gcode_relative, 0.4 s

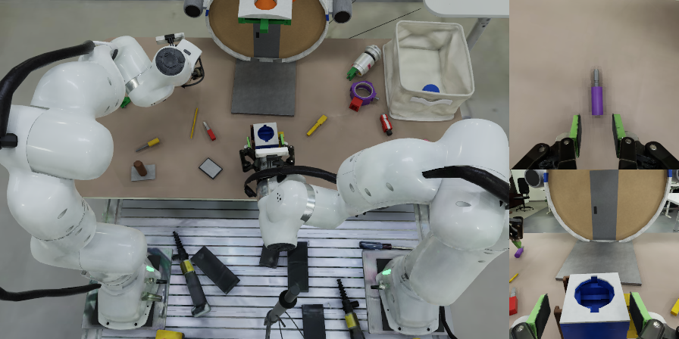R 344 15 104, 98 12 -17, 11 -99 -2, 87. L 576 279 54, 49 12 -86, 25 -97 1, 38. Camera -245 18 1165, 42 2 -91, 2 -100 -1

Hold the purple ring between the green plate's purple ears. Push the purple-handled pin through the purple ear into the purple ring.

T1 G91 G1 X-16.7 Y-2.7 Z38.2 A0.0 B0.0 C0.0 S87.2
T2 G91 G1 X0.0 Y0.0 Z0.0 A0.0 B0.0 C0.0 S37.1
